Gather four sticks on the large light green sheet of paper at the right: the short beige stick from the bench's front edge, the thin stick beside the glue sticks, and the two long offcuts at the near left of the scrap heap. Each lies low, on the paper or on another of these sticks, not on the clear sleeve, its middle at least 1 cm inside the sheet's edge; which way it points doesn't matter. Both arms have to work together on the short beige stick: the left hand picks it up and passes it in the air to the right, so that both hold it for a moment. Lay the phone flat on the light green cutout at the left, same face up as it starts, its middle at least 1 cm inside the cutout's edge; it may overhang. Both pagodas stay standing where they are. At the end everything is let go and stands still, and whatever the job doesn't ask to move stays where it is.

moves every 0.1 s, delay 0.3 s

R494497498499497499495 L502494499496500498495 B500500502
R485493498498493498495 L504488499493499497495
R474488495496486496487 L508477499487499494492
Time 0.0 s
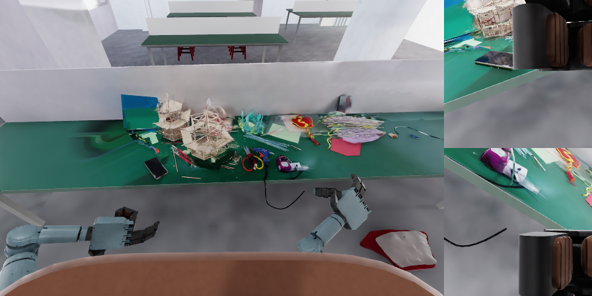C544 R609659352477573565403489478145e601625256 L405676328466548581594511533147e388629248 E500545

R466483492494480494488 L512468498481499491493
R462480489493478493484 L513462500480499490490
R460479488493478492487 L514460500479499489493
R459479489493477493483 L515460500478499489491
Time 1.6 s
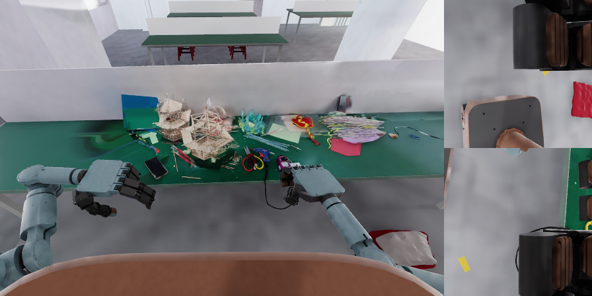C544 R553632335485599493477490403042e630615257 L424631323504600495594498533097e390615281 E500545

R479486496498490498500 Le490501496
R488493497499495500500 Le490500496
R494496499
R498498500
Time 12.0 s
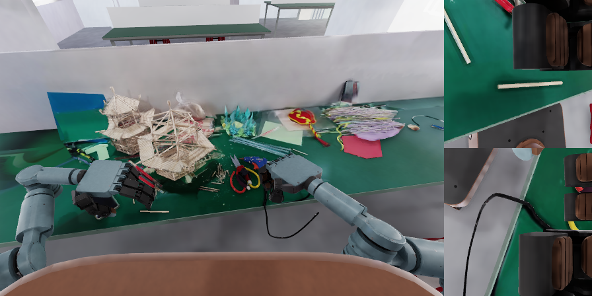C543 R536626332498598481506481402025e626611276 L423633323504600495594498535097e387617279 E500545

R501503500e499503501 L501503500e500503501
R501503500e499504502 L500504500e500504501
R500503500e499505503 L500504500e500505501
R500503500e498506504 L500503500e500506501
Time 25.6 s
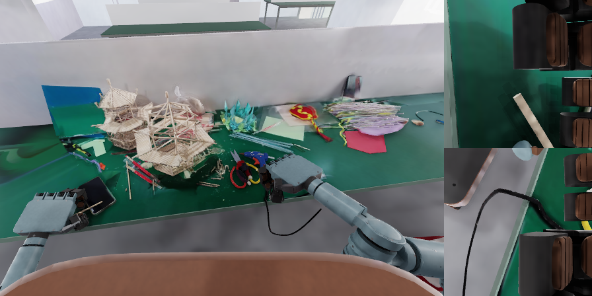C544 R539623328498598481505481402025e628609271 L378646324482597518455476586023e433623224 E500545

Le496501495
hold
hold
hold
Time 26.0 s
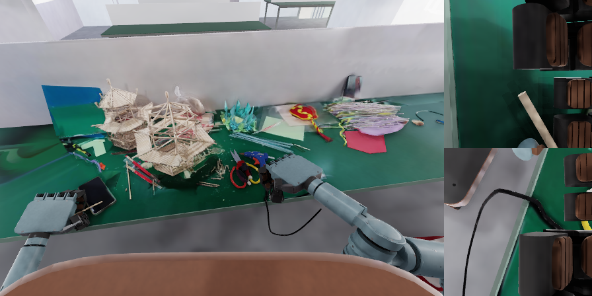C544 R539623328498598481505481402025e628609271 L378647324483597518454476586011e433623224 E500545

L500501500500500500494
L500500500500500500494
hold
L500500500500500500505
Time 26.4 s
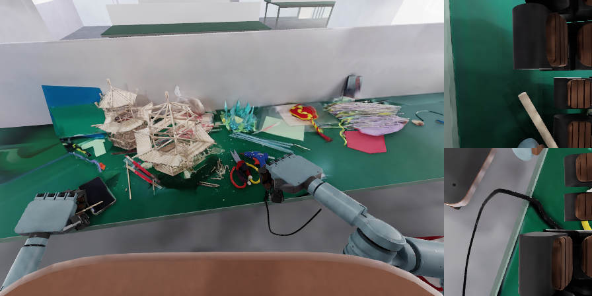C544 R539623328498598481505481402025e628609271 L378647324482597517455476586009e433623223 E500545

hold
hold
hold
hold
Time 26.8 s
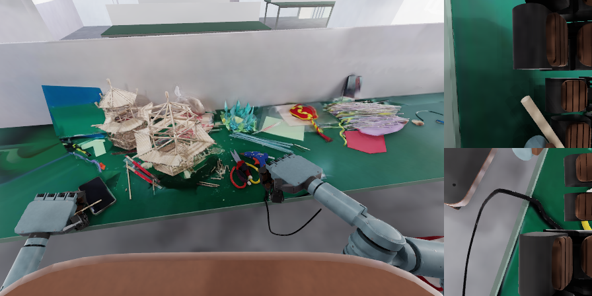C544 R539623328498598481505481402025e628609271 L378647323482597517454476586004e433623223 E500545

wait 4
L500498500
L500495500
L500491500
L500488500
L500486500
L499484499e493502490
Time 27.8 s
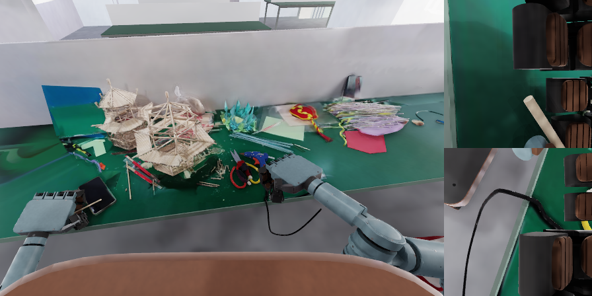C544 R539623328498598481505481402025e628609271 L378645324483597517454476586004e433623222 E500545

L499491499e493502492
hold
hold
hold
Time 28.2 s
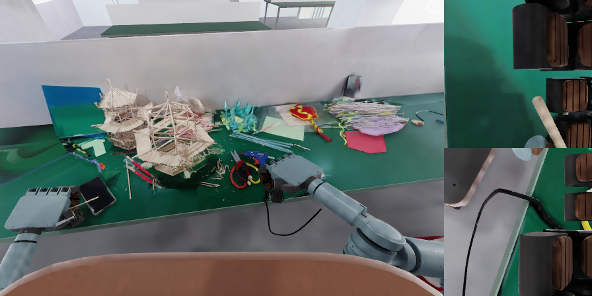C544 R539623328498598481505481402025e628609271 L378639323482597517454477586004e431623220 E500545

hold
hold
hold
hold
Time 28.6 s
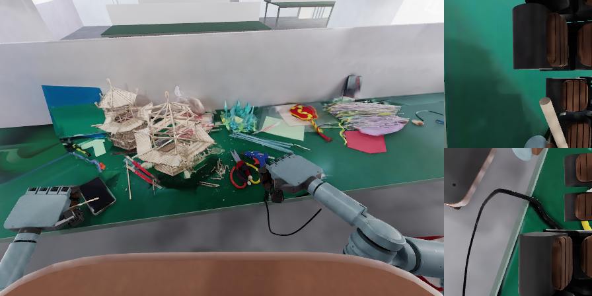C544 R539623328498598481505481402025e628609271 L378639323482597517454476586004e431623220 E500545

hold
hold
hold
hold
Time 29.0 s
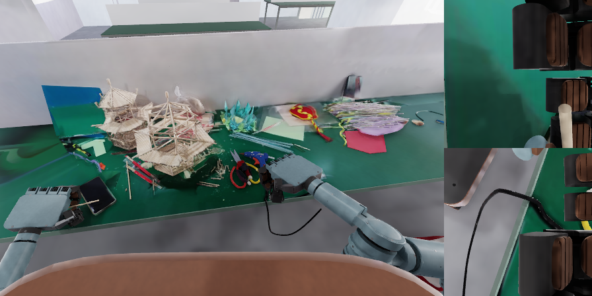C544 R539623328498598481505481402025e628609271 L378639323482597517454476586004e431623220 E500545

L500502500
L500504500
L500507501
L500509501
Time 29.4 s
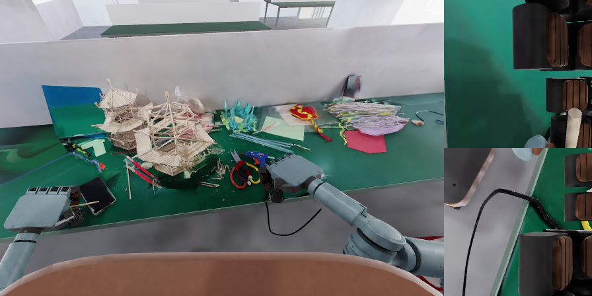C544 R539623328498598481505481402025e628609271 L378639323482597517454476586004e431623220 E500545

L500511500501501500500
L500511500
L500511500
L501510501
